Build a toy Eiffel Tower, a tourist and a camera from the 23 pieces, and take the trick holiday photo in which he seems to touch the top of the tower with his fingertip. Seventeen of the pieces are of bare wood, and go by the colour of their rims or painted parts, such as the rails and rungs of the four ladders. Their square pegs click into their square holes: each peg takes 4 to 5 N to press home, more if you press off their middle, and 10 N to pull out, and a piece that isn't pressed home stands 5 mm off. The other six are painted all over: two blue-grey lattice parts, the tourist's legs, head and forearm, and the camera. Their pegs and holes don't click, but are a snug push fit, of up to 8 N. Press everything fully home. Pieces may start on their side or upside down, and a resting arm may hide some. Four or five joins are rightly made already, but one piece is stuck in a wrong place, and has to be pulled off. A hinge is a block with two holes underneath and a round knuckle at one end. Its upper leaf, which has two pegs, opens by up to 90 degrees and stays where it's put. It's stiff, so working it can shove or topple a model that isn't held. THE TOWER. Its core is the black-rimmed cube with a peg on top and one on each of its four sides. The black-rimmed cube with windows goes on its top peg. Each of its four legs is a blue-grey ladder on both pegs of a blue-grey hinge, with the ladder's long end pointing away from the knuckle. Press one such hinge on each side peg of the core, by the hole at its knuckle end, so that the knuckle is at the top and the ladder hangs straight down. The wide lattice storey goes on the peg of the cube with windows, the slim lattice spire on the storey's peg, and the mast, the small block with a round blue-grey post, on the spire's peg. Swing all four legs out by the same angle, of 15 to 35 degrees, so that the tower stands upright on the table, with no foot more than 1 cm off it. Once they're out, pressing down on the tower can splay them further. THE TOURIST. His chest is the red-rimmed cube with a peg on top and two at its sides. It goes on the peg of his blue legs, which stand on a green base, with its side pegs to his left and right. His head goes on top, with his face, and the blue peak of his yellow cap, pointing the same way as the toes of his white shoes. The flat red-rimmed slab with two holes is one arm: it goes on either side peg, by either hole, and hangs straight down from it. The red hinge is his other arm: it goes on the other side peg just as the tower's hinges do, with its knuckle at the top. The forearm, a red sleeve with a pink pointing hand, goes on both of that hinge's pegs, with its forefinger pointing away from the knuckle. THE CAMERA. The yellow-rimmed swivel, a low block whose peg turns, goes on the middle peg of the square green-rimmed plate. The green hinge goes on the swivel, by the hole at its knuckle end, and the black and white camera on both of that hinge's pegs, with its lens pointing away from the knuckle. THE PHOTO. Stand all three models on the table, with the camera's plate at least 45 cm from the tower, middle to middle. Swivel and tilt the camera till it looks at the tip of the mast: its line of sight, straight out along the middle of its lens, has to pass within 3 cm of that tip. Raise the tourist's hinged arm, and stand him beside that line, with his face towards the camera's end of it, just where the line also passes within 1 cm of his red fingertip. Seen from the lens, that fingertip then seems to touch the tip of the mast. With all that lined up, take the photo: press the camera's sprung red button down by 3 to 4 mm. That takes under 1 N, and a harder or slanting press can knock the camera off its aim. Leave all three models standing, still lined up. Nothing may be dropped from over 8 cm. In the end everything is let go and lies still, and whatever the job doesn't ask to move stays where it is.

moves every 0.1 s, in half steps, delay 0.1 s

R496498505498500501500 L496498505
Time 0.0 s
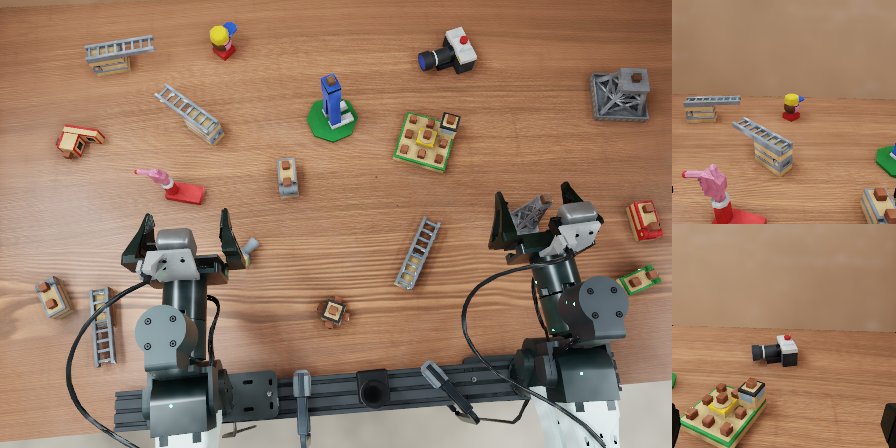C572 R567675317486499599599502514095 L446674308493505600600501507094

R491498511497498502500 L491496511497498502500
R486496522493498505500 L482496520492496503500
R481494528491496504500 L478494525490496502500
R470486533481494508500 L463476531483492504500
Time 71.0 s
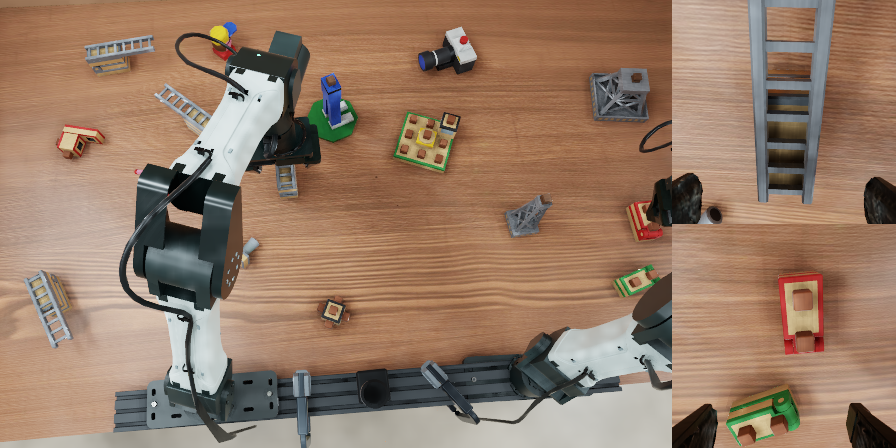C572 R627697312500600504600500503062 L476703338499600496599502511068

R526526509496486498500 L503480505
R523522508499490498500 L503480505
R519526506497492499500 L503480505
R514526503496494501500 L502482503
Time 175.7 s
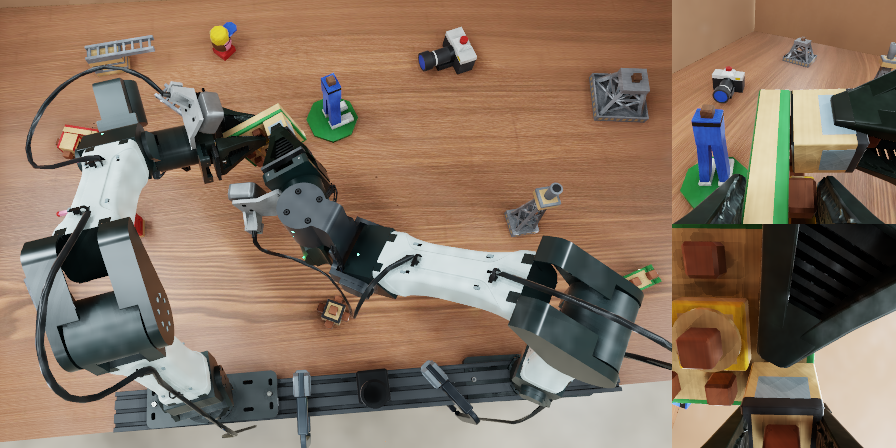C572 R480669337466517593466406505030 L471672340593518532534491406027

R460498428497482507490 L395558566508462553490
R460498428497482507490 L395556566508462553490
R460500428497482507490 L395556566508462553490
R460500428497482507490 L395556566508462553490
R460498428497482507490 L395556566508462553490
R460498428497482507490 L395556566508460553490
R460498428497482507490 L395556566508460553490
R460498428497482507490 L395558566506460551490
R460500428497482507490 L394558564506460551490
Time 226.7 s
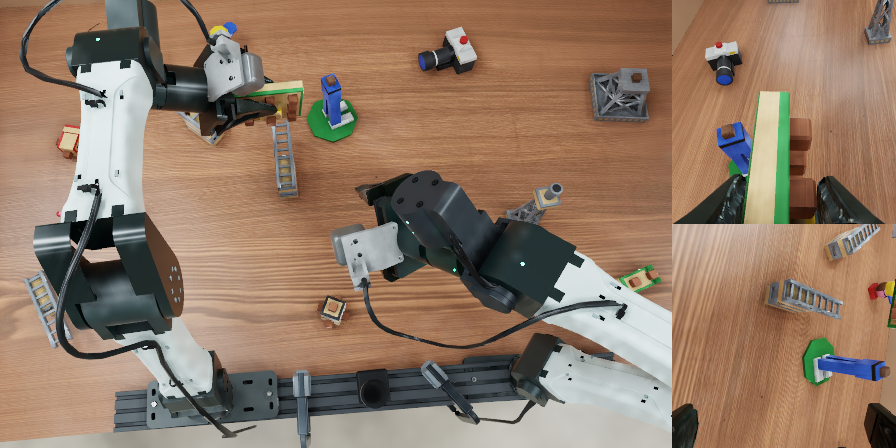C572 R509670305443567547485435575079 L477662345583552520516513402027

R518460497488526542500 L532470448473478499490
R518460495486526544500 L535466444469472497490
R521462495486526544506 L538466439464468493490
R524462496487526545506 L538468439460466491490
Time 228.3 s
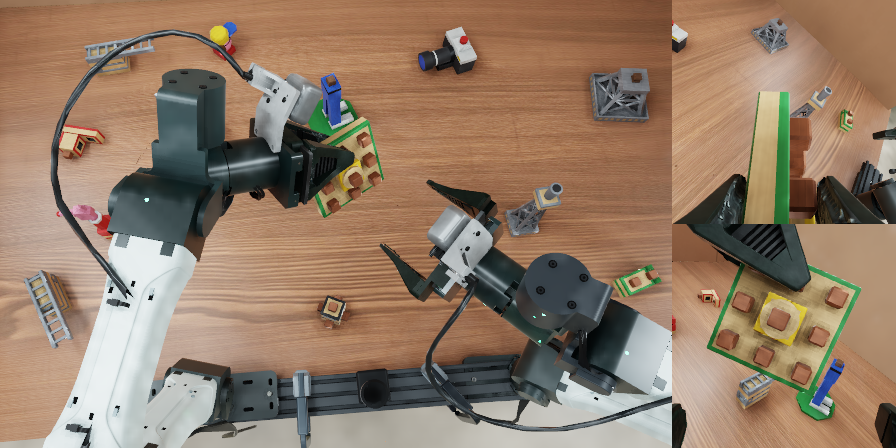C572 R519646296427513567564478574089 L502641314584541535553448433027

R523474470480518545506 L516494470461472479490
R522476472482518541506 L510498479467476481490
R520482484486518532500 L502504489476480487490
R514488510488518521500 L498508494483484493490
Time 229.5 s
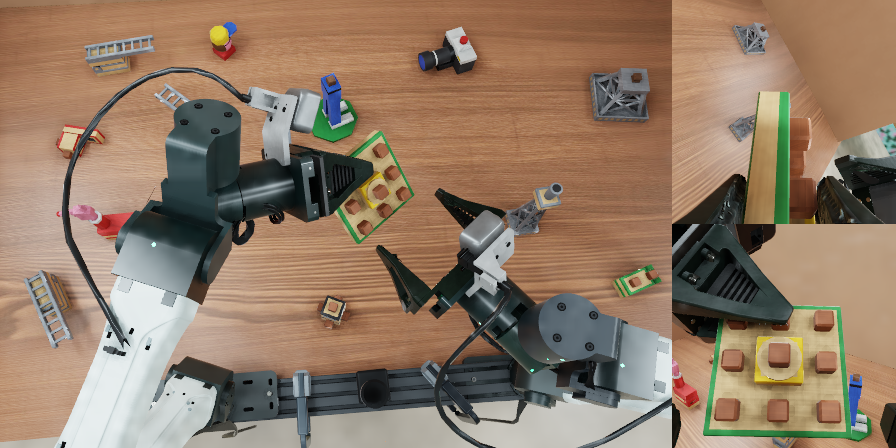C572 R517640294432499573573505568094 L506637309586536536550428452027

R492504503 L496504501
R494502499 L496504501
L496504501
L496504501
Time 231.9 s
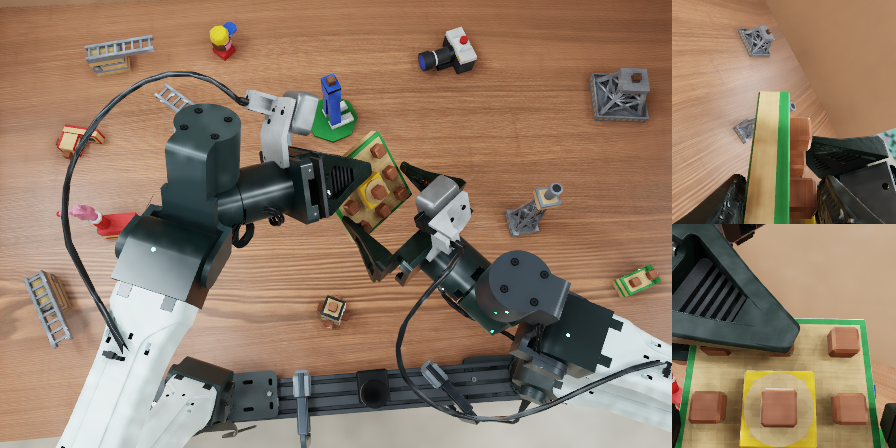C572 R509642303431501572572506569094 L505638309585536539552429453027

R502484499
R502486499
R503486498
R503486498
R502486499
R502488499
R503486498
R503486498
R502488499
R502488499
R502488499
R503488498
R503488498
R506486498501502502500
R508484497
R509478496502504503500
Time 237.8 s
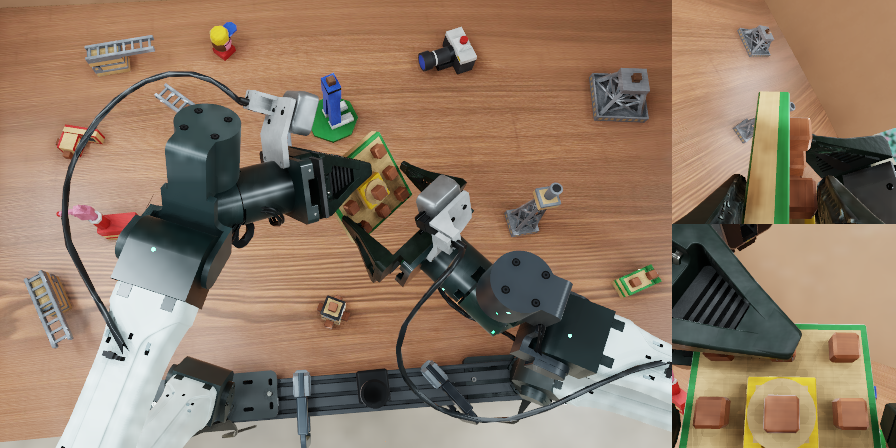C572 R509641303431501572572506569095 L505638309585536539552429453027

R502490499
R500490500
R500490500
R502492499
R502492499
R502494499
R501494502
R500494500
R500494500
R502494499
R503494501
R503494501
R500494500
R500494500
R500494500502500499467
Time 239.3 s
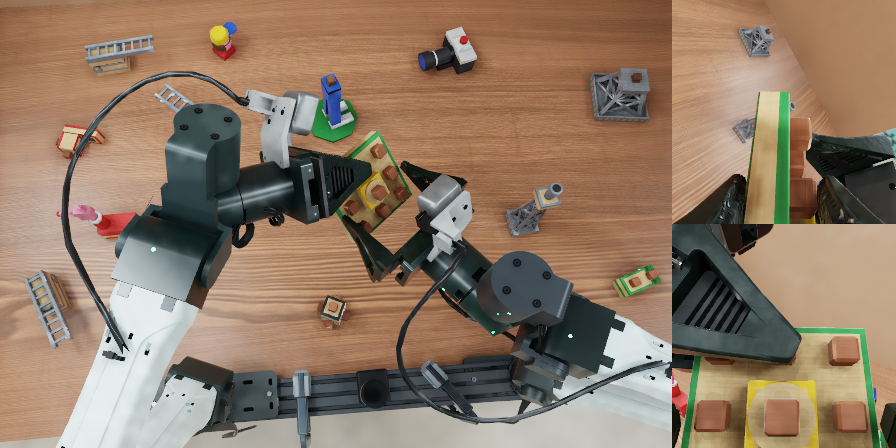C572 R509641303431501572572506569095 L505638309585536539552429453027

R503494501503500501467
R503494501503500501485
R501496502500500500486
R500496500500500500486
R500496500
R503494501
R503494501
R500494500
R500496500
R501496502
R503494501
R502494499
R501494502
R501496502
R500496500
R500494500
R503494501
R503494501
R501494502 L498500501500500500538
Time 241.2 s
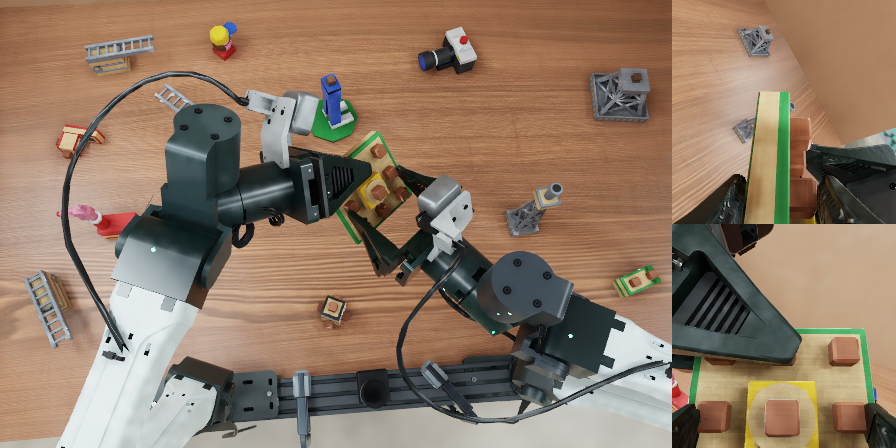C572 R509641303431501572572506569077 L505638309585536539552429453027

R500496500 L500500500500500500538
R500494500 L498500501500500500523
R503494501
R503494501
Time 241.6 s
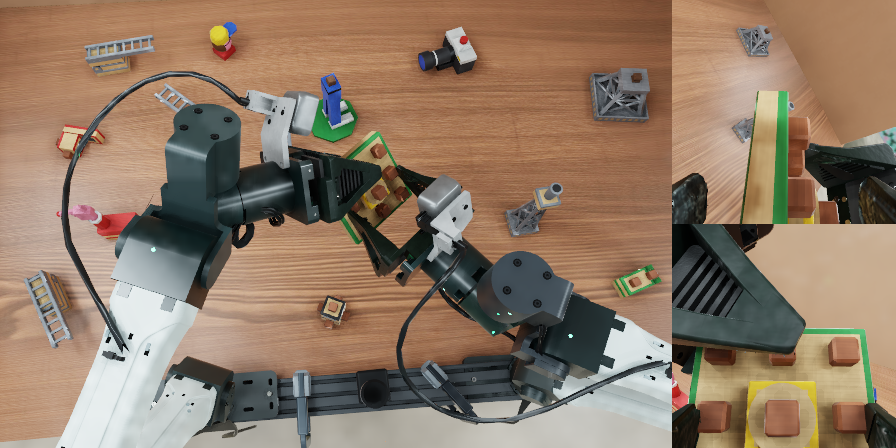C572 R509641303431501572572506569077 L505638309585536538551428453063

R500494500
R500496500 L490494500
R501494502 L482486495503500501500
R503494501 L466478487
R502494499 L457470481507500500500
R500494500 L447462473510502500500
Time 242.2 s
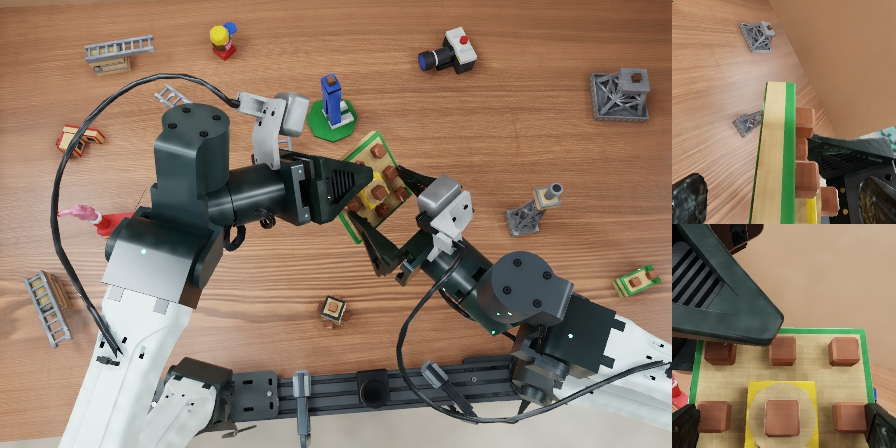C572 R509641303431501572572506569077 L501637307584537538552427456063

R501496502 L441460468512506499500
R501494502 L451466475512506499500
R502494499 L465472481514510500500
R502494499 L478466489517510500500
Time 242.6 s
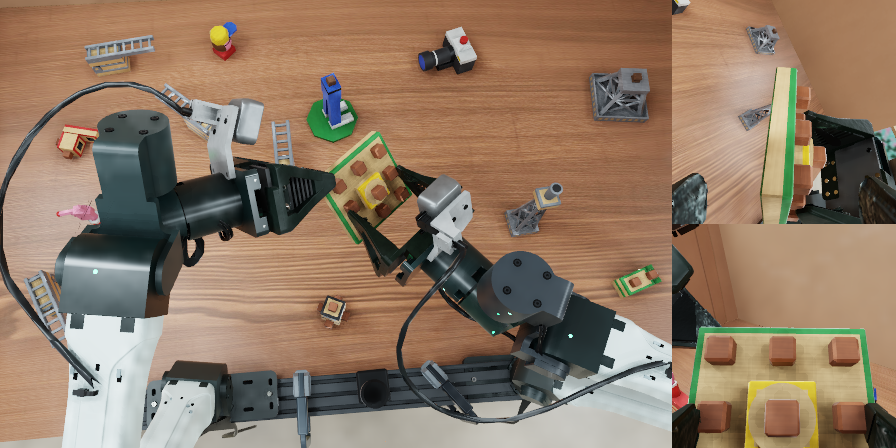C572 R509641303431501572572506569077 L491632303584537540553426457063

R501494502 L482456498521510502500
R501496502 L480442499528510505500
R500494500 L476434500532508507500
R492496503501498497490 L470424499538506510500
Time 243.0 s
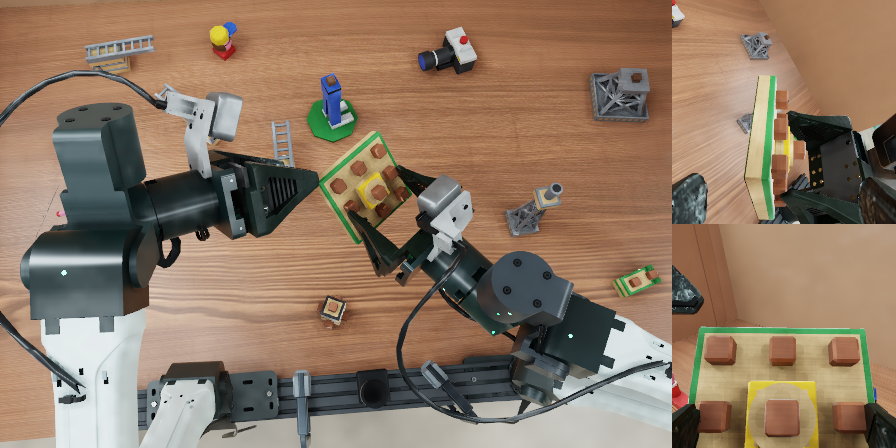C572 R509641303431501572572506569077 L488624302584535541553431450063

R485500506500496493490 L468418500540506512500
R485496506502496492490 L474430501537506511500
R468500510501492484490 L474430501540508512500
R454500510502486479490 L471432501538506513500
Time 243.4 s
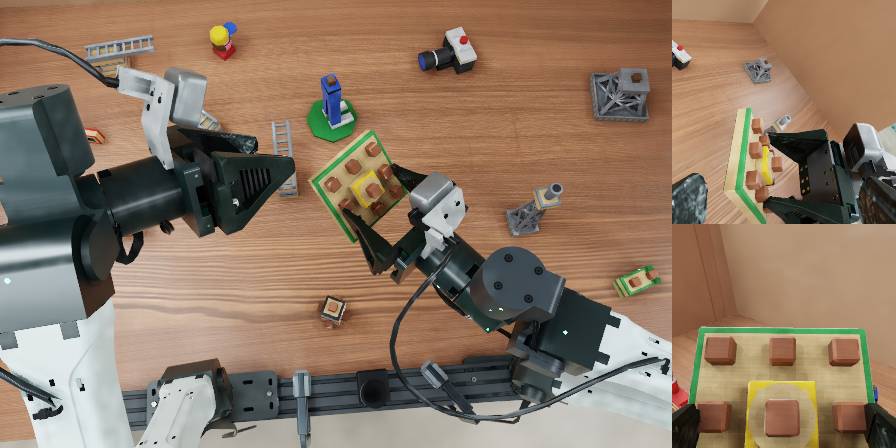C572 R504642304430507571572503570077 L482609302583531547556443439063

R435502516503480473490 L473436504537506511500
R428506518504476471490 L480448502534506510500
R445504512504480478490 L487470502525506507500
R443510513504478478490 L494490502516504506500
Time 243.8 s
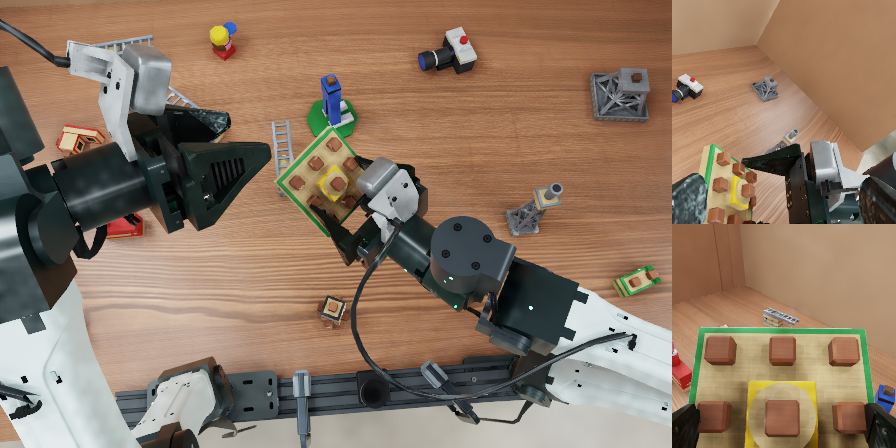C572 R495645307427518566566494575077 L479602301582529550557454432063

R438512516502476474490 L498506501506502505500
R442512518501478477490 L499510503
R441522517501476477490 L498510501
R438524519500474478490 L497512502
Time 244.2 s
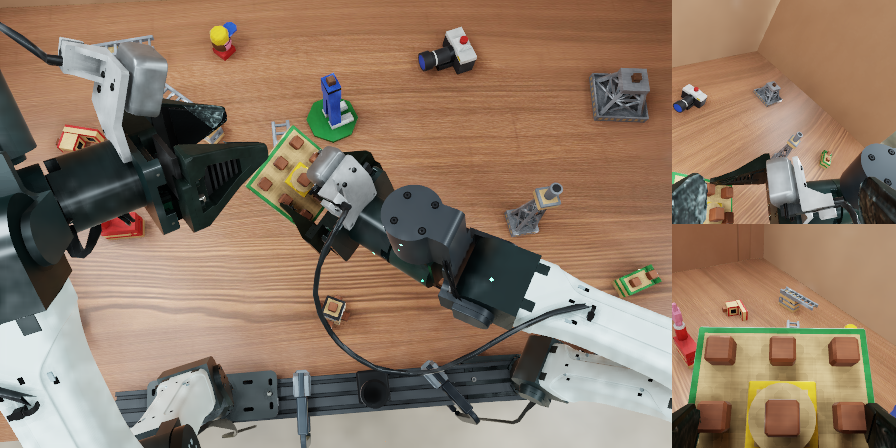C572 R486650310424529558557487581077 L479601301582528550558458430063

R440524519500476478490 L496512505
R440534519498474480490 L496512505
R440536519498472480490 L496512505
R442536521496472481490 L496512505
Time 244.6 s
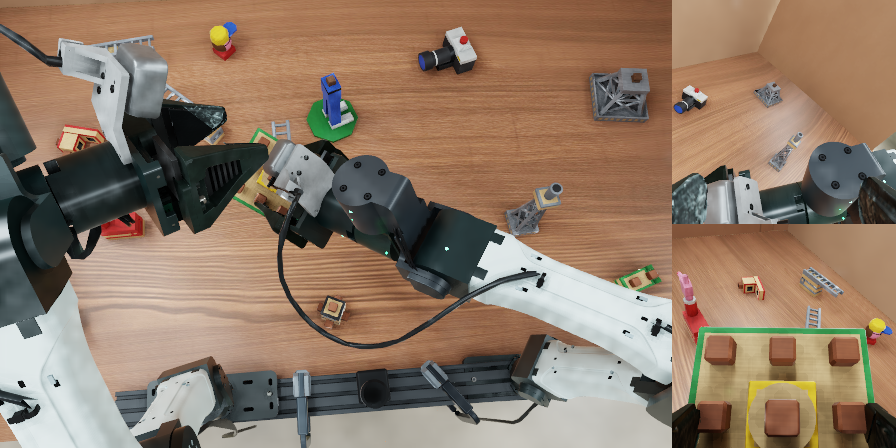C572 R475657314423541549546482587077 L479601301582528550558458430063

R443546520495472482490 L496512505
R446548520495472482490 L496512505
R446552520493470483490 L498512504
R449556521493470486490 L498512504
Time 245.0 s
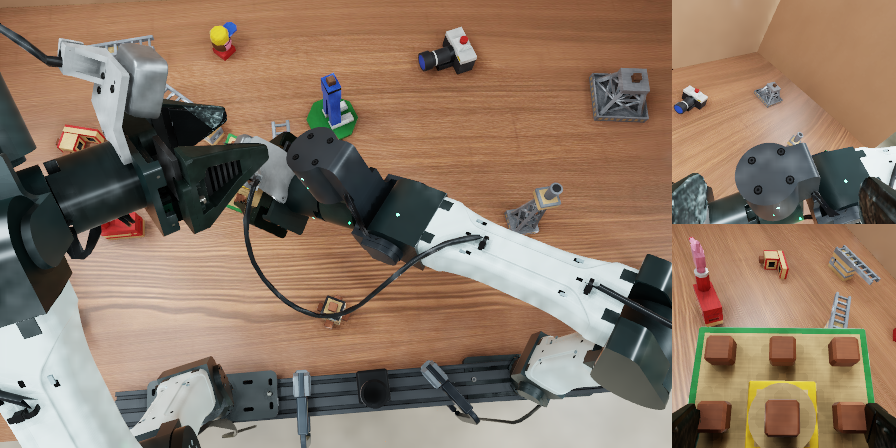C572 R466666318424553538533482593077 L479601301582528550558458430063

R450560520491470487490 L496512505
R455562519491470487490 L496512505
R456566518489470488490 L496512505
R461568517489470491490 L496512505
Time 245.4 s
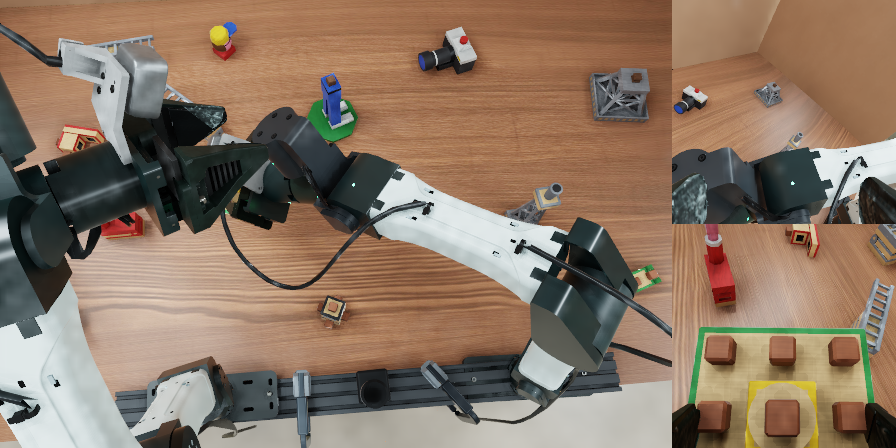C572 R458680322426562524519486597077 L479601301582528550558458430063

R464568515489470491490 L496512505
R467572513487472492490 L496512505
R469572512487472495490 L496512505
R472574512485472496490 L498512504
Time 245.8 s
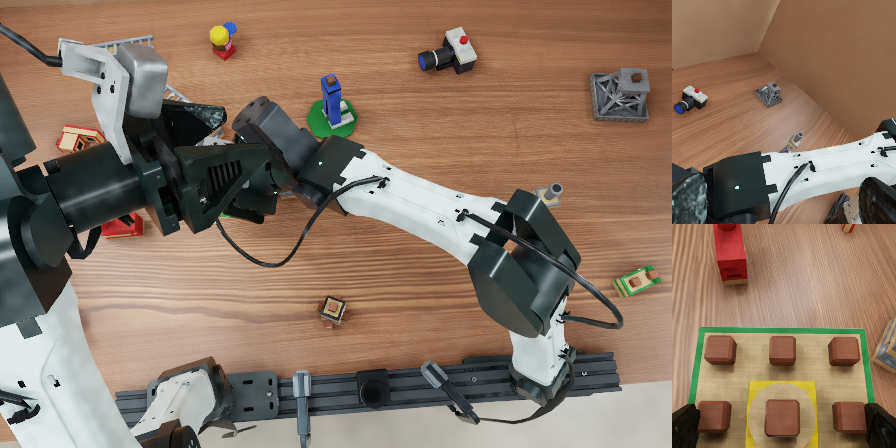C572 R453691324428568513508491599077 L479601301582528550558458430063

R480576509485474496490 L498512504
R486570507487476499490 L496512505
R490560502488480501490 L496512505
R493540500490484502490 L496512505
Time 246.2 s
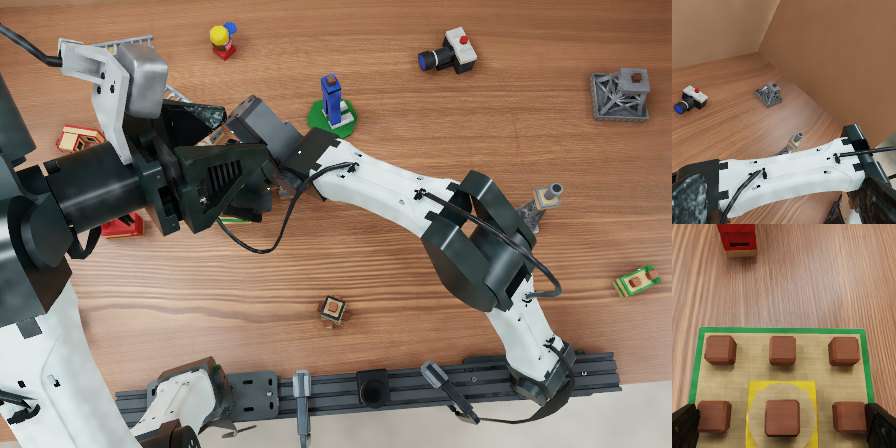C572 R450705326430572501498497600077 L479601301582528550558458430063

R494532499492488503490 L496512505
R497528499493492505490 L496512505
R500528500496494505490 L496512505
R503530501495494503490 L496512505
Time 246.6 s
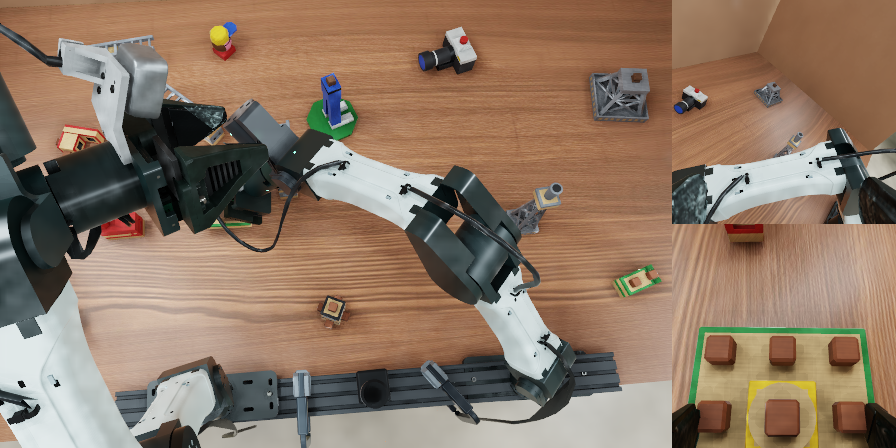C572 R448707327429570500496497600077 L479601301582528550558458430063

R509536496493494500490 L496512505
R513544494492494498490 L498512504
R514546493492496498490 L498512504
R516542491491496497490 L496512505
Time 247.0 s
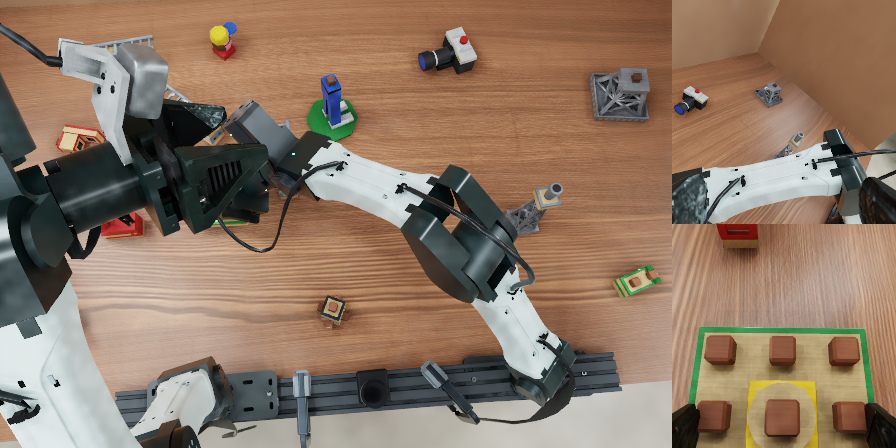C572 R448709327428569500496496600077 L479601301582528550558459430063

R516542491491496497490 L496512505
R516540491491496497490 L496512505
R516538491491496497490 L498512504
R516538491491496497490 L496512505
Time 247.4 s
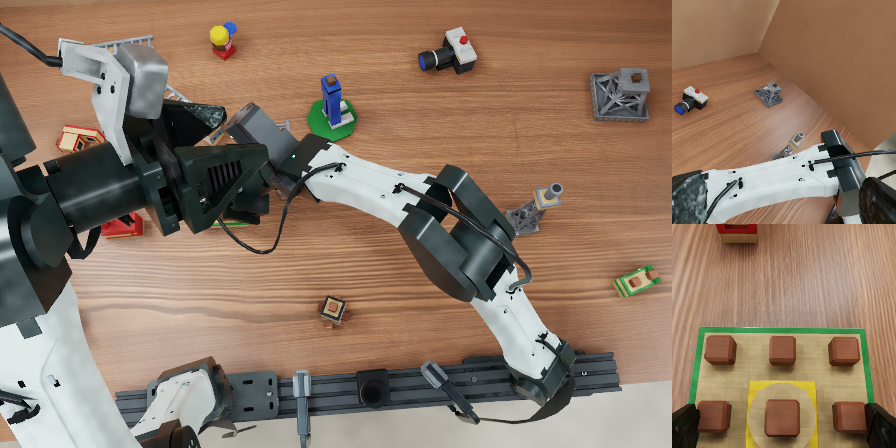C572 R448710327428570500496496600077 L479601301582528550558459430063

R516536491491496497490 L496512505
R516534491491496497490 L496512505
R516532491491496497490 L498512504
R516532491491496497490 L498512504
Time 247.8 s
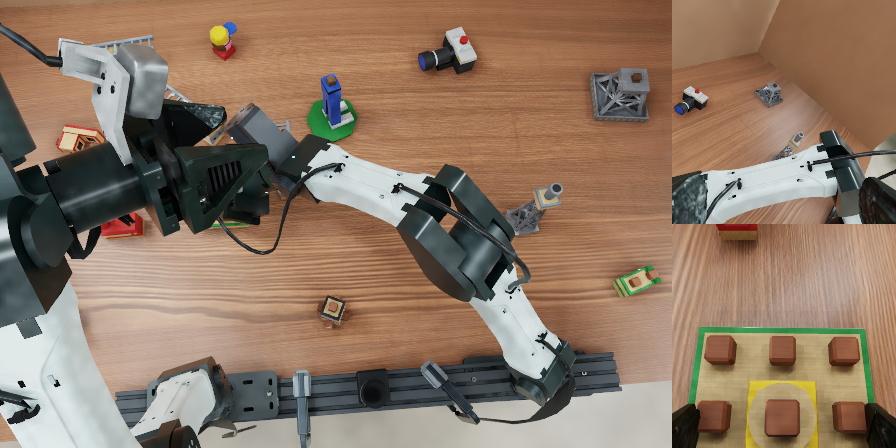C572 R448711327428570500496496600077 L479601301582528550558459429063

R516532491491496497490 L496512505
R516532491491496497490 L496512505
R516530491492496498490 L496512505
R514526493492496498490 L498512504
R508516494 L496512505
R504506495 L496512505
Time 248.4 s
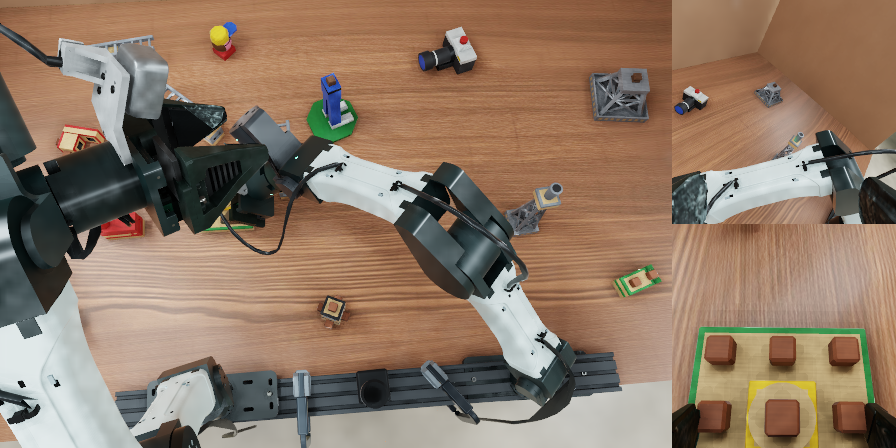C572 R449714326429570497495499600077 L479601301582528550558459429063

R502504496 L496512505
R502504496 L498512504
R503504498 L498512504
R503504498 L498512504
R503504498 L496512505
R503504498 L496512505
R503504498 L496512505
R503504498 L496512505
R503504498 L496512505
R503504498500498500519 L498512504
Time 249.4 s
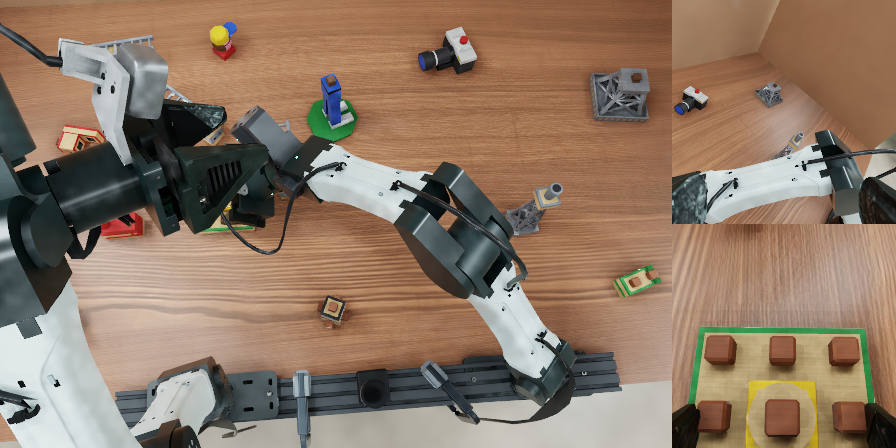C572 R449714326429570496495500600077 L479601301582528550558459429063

R503506498499500498519 L498512504
R503506498499500498513 L496512505
R503506498 L496512505
R502506499 L496512505
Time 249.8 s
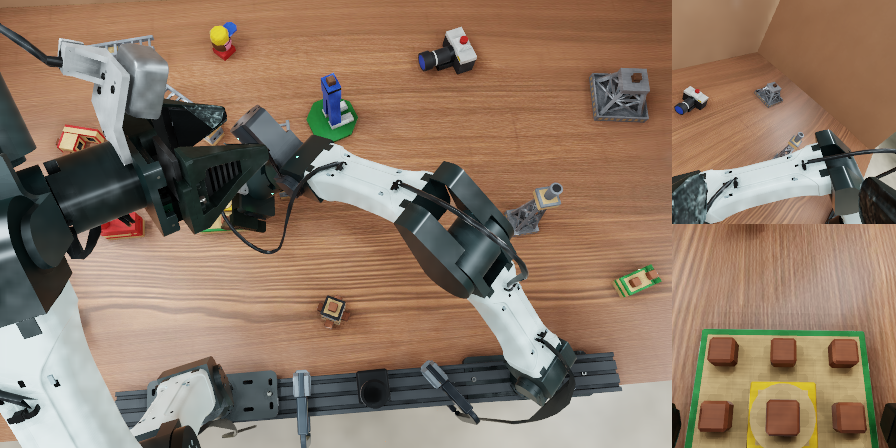C572 R449714326428570496494500600094 L479601301582528550558459429063

R503506498 L496512505
R514486500 L496512505
R527466501 L498512504
R544448501500502500500 L498512504
R554418504505502504500 L498512504
R571394511507514503500 L496512505
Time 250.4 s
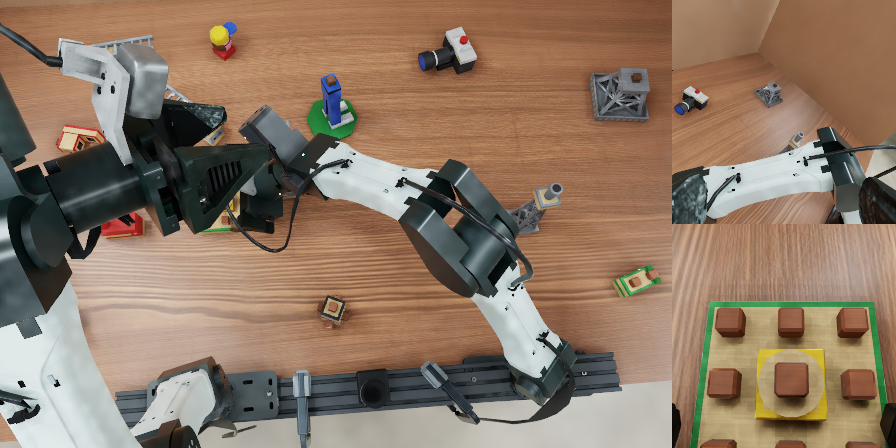C572 R456714325431572494495504600094 L479601301582528550558459429063

R585382517507522500500 L496512505
R585392521509526499495 L496512505
R583410525508530497495 L498512504
R580432525505530497500 L498512504
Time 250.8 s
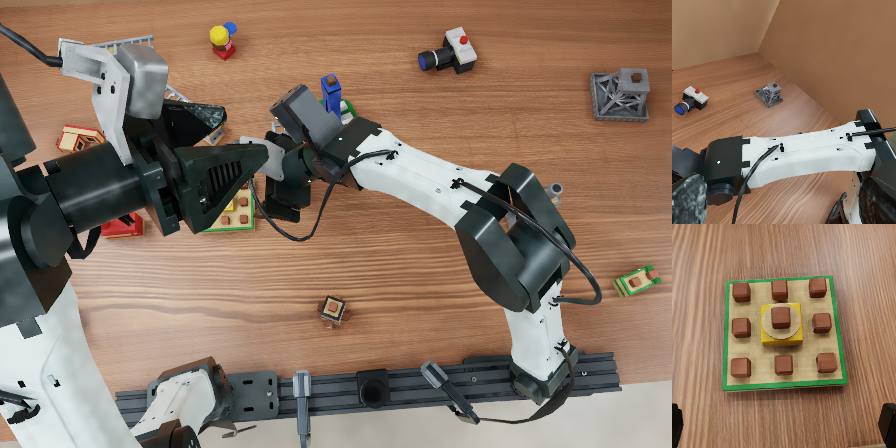C572 R469699328431572501504502600090 L479601301582528550558459429063

R583446525501530494500 L496512505
R585448528501530494500 L496512505
R582446531504530495500 L496512505
R582446534505530497494 L496512505
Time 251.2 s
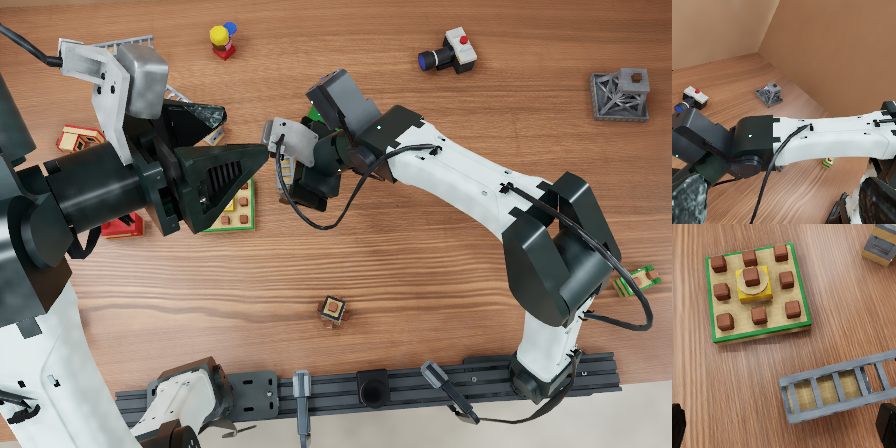C572 R482694331434575508517504598090 L479601301582528550558459429063

R583450532504532495494 L496512505
R584456534504532495500 L498512504
R586460536503532493500 L498512504
R587462537503532493500 L496512505
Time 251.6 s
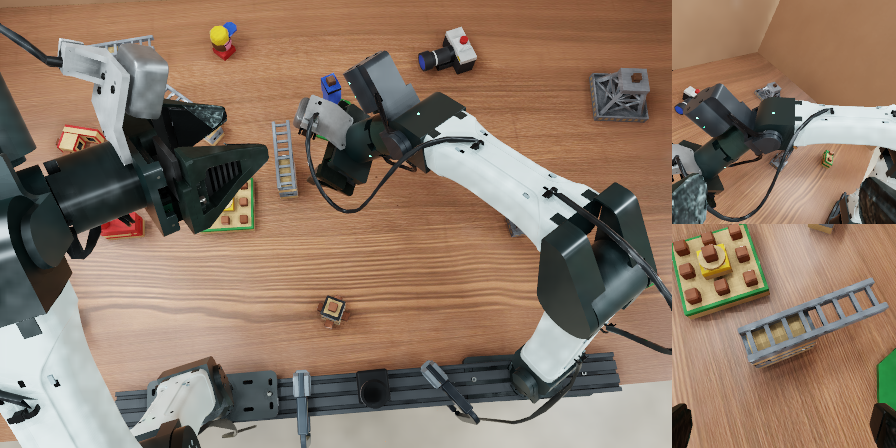C572 R494689337438576516531504595085 L479601301582528550558459429063

R585464538503532493500 L496512505
R585466541504532495494 L496512505
R585468541504532495494 L498512504
R585470541504532495500 L498512504
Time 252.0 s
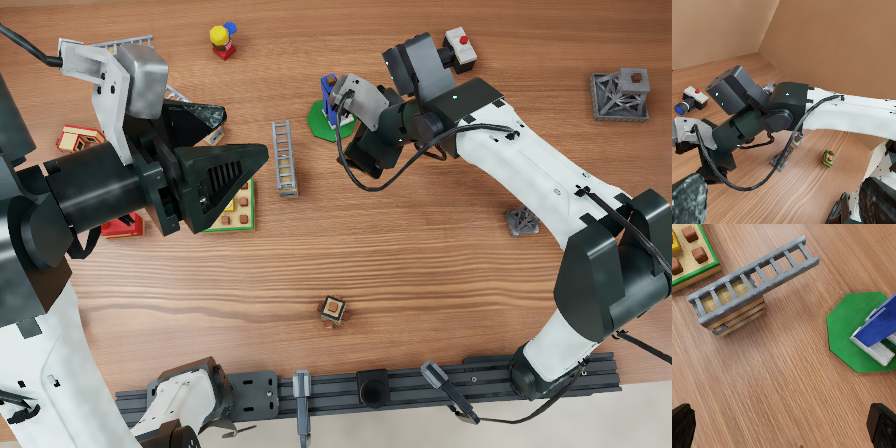C572 R509688345443579525546505589079 L479601301582528550558459429063

R583472542503534493500 L496512505
R582472545503534493500 L496512505
R583468550505534494500 L496512505
R580466556507534493495 L498512504
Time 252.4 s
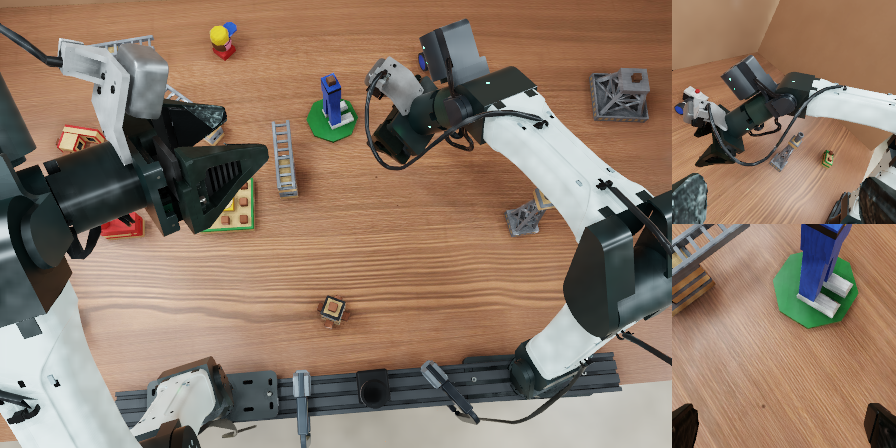C572 R520689350449581529558507581079 L479601301582528550558459429063

R579466562507534493495 L498512504
R578472563507534493500 L496512505
R578488563504534492500 L496512505
R578502563500534493500 L496512505
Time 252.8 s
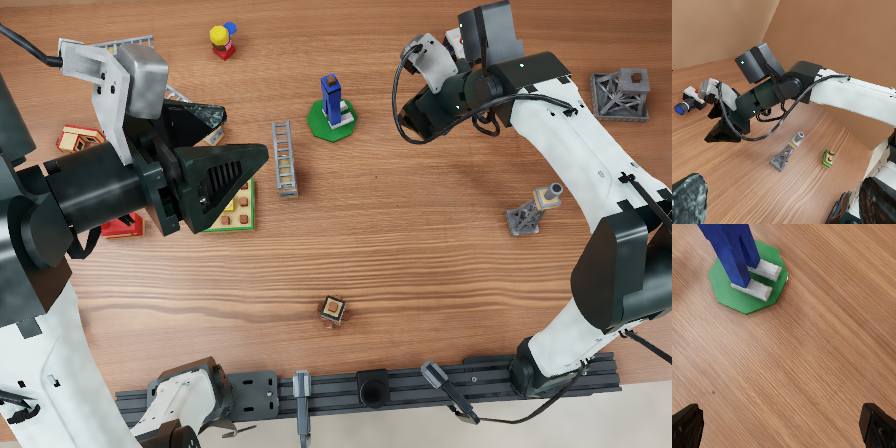C572 R532686358456581538570504572074 L479601301582528550558459429063

R576506564499534491500 L498512504
R574506565499534491494 L496512505
R573506566502532492494 L496512505
R573508566502532492500 L496512505
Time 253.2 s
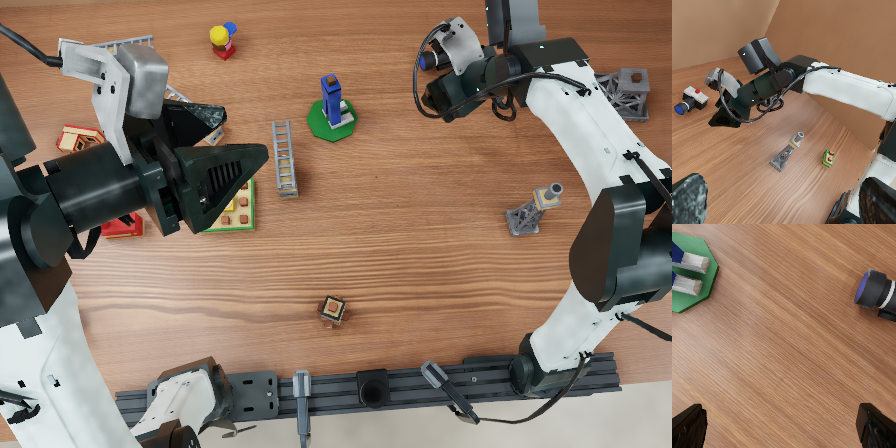C572 R543690368464584541579504561069 L479601301582528550558459429063

R571512568502532492500 L498512504
R568514570502534492500 L498512504
R568516570502534492500 L496512505
R562522572502532492494 L496512505
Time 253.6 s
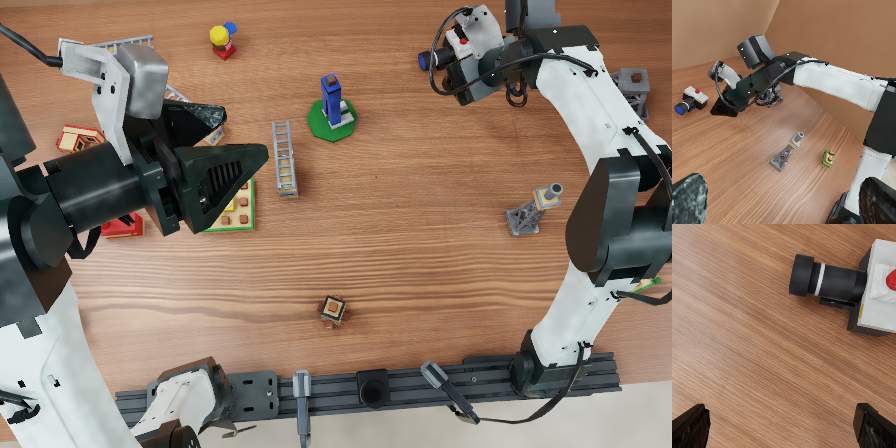C572 R553696377472585544587504549069 L479601301582528550558459429063

R555522569503528491494 L496512505
R545520561504524492500 L498512504
R535510547504520492500 L498512504
R527508539504516495500 L496512505
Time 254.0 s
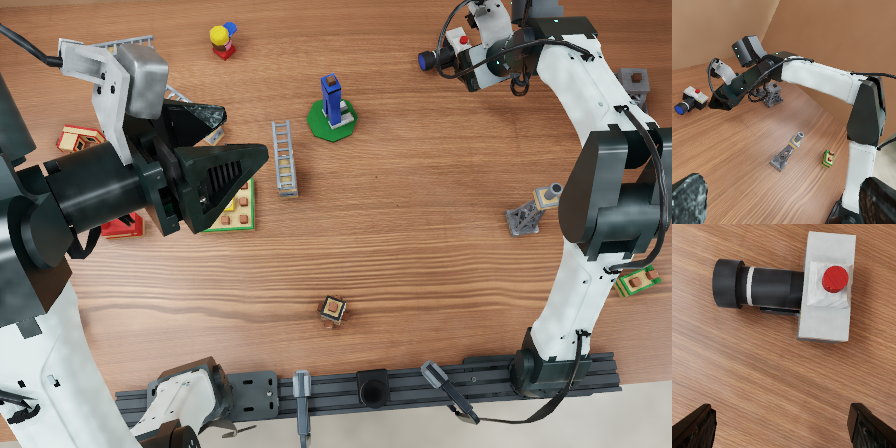C572 R559702385478587545592503540063 L479601301582528550558459429063

R521504537505514494500 L496512505
R517506535505512494500 L496512505
R515506529504512495500 L496512505
R514502527504512495500 L498512504
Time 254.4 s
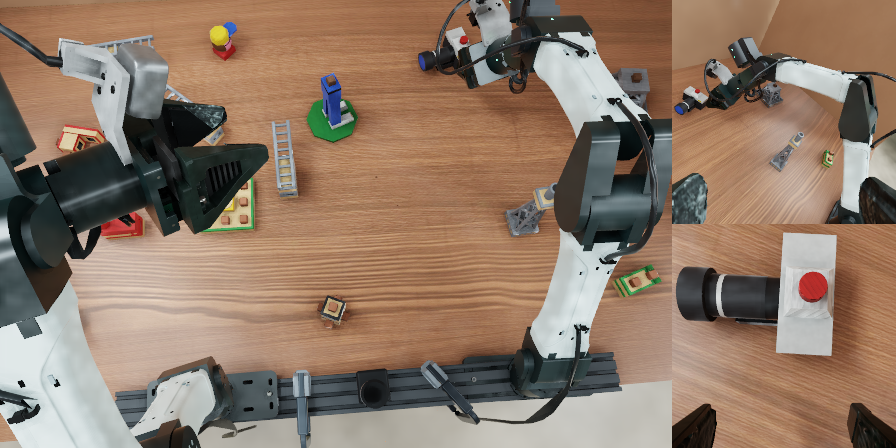C572 R560706388479587545593503538063 L479601301582528550558459429063

R514494524507510495500 L498512504
R510494525507508495500 L496512505
R508496522505508494500 L496512505
R505500521504508495500 L496512505
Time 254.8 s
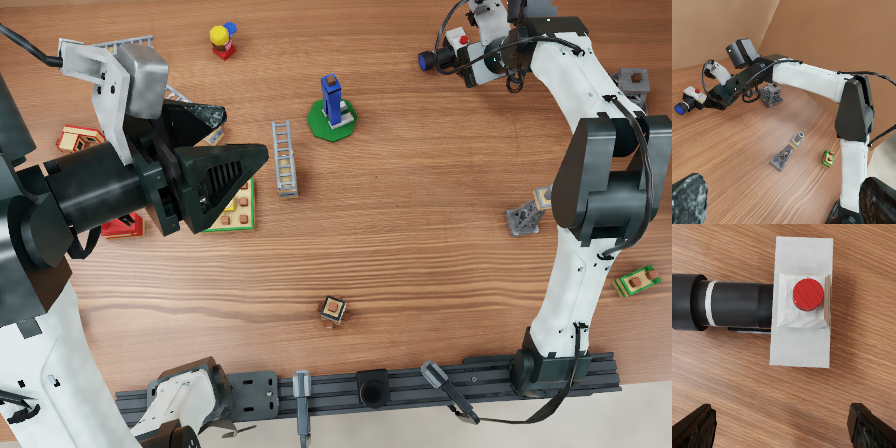C572 R560707390479586546593503537063 L479601301582528550558459429063

R505498521504508495500 L498512504
R506492520505506494500 L498512504
R508486519507506495500 L496512505
R510484518507506495500 L496512505
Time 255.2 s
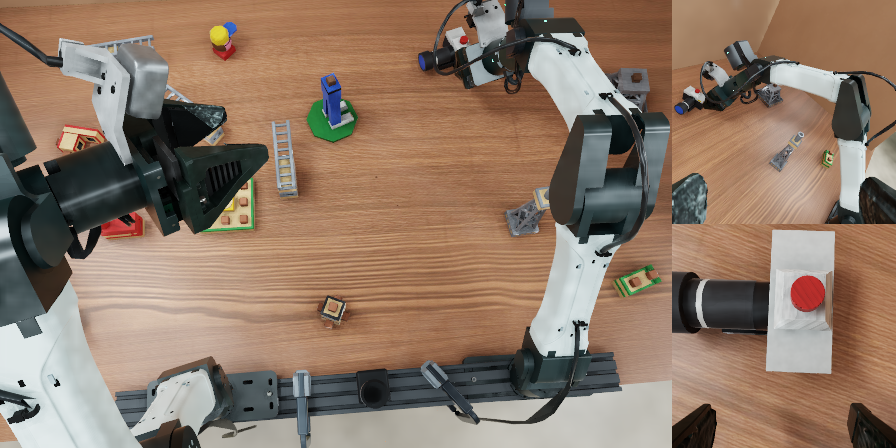C572 R560709390479587545593503536063 L479601301582528550558459430063

R509484516505506494500 L496512505
R509484516505506494500 L496512505
R511484516505508494500 L498512504
R510486515505506494500 L498512504
R510486515504506495500 L496512505
R510486515504506495500 L496510505
R507486514504506495500 L496510505
R508488512504506495500 L498510504
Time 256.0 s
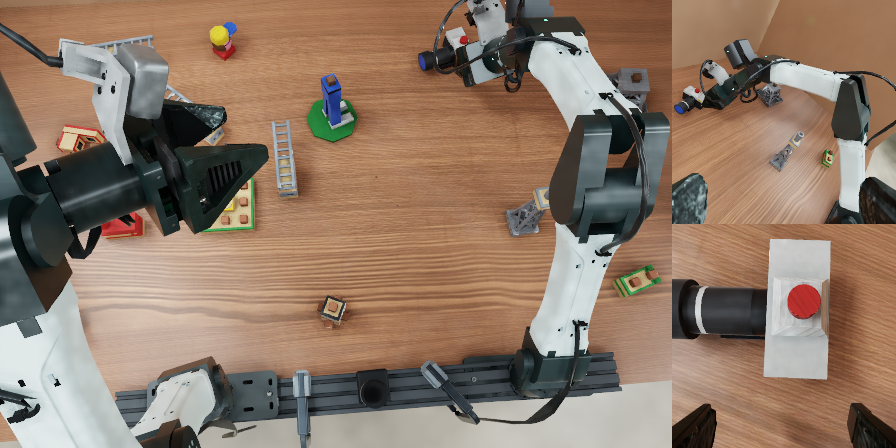C572 R560709391480586546593503536063 L479601301582528550558458430063

R510490510504506495500 L498510504
R511490512504506495500 L496510505
R510490510504506495500 L496510505
R510490510504506495500 L496510505
R510490510504506495500 L496510505
R510490510504506495500 L496510505
R510490510504506495500 L498510504
R507490510504506495500 L498510504
R507490510502506496500 L496510505
R503492508 L496510505
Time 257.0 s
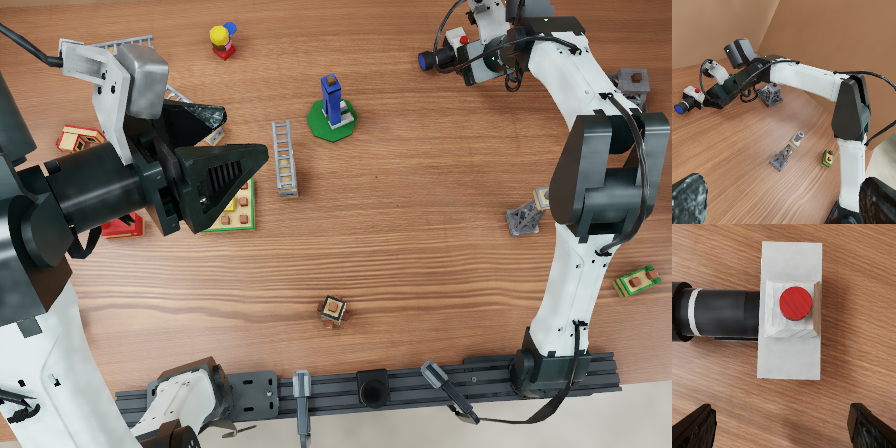C572 R561708392482586547594501535063 L479601301582528550558458430063

R502494506 L496510505
L498510504
L498510504
L496510505
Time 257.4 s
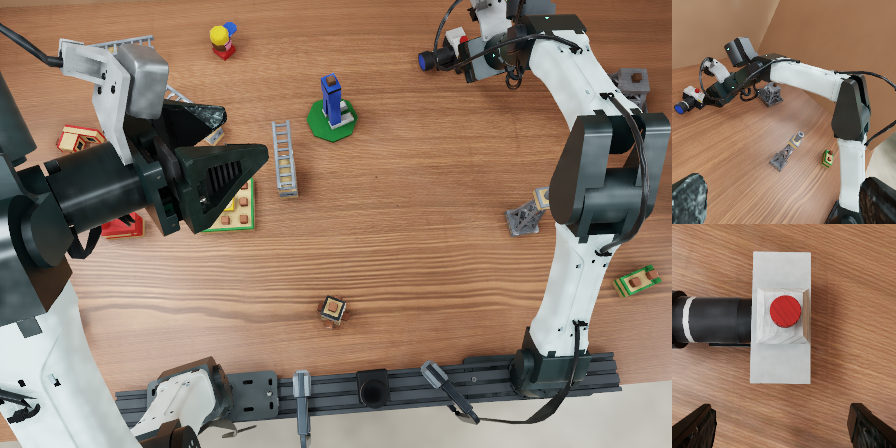C572 R561707392483586548594500534063 L479601301582528550558458430063

R496512508 L496510505
R490524514 L496510505
R484534516500498500500 L496510505
R481534518 L498510504
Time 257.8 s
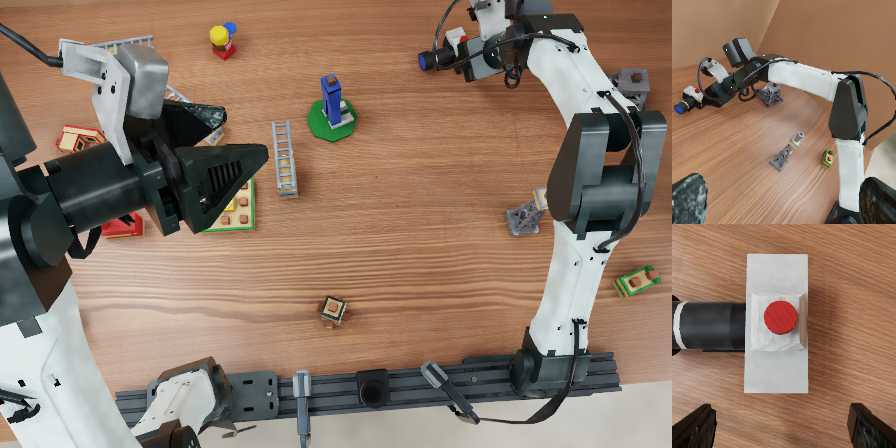C572 R562711394483586548594500533063 L479601301582528550558458430063

R482520513 L498510504
R480514514 L496512505
R480510514 L496510505
R480512514 L496510505
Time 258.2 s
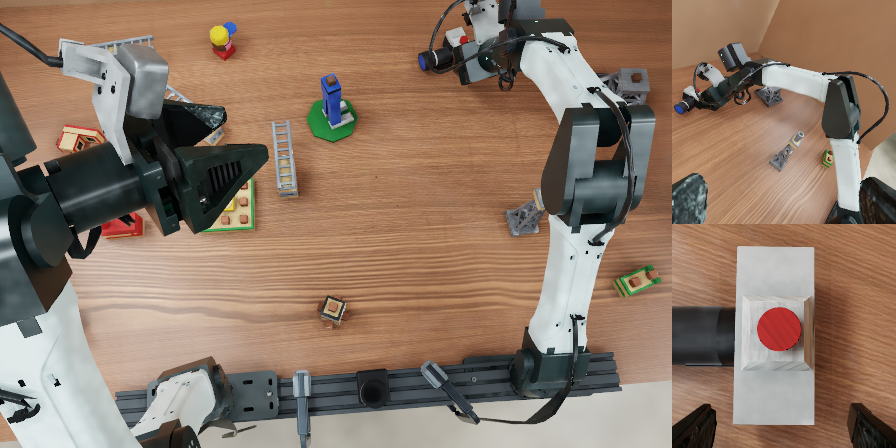C572 R561714396483586548594500533063 L479601301582528550558458430063

R482514510 L496510505
R484514509 L496510505
R484510509 L498510504
R488506508 L498510504
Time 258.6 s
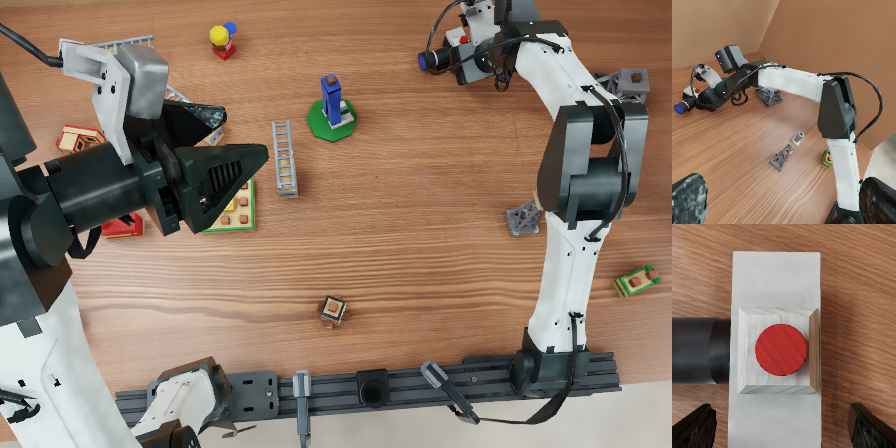C572 R560717397483586548594500533063 L479601301582528550558458430063

R493502505502500499500 L498510504
R493500505 L496510505
R492498503 L496510505
R491498504 L496510505
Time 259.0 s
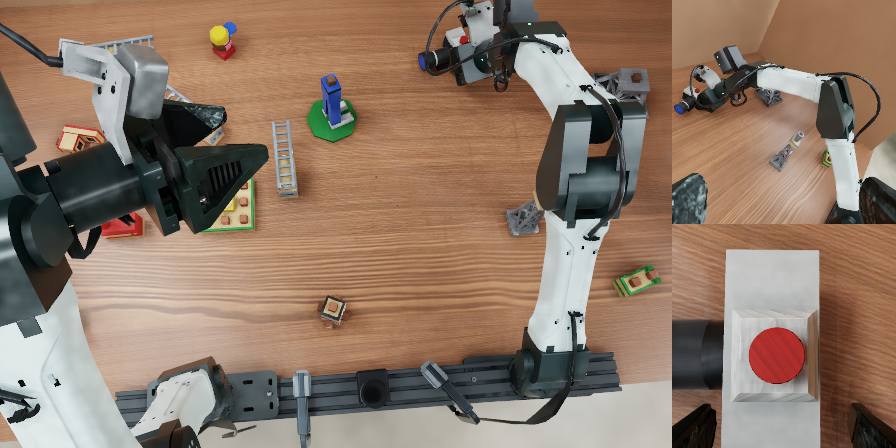C572 R560718397483586547594500533063 L479601301582528550558458430063

R491498504 L498510504
R491498504 L498510504
R491498504 L496510505
R490498502 L496510505
R490498502 L496510505
R491500501 L496510505
R491500501 L498510504
R491500501 L498510504
R491500501 L496510505
R491500501 L496510505
R491500501500498500460 L496510505
R491500501500498500460 L498510504
R490500500500498500475 L498510504
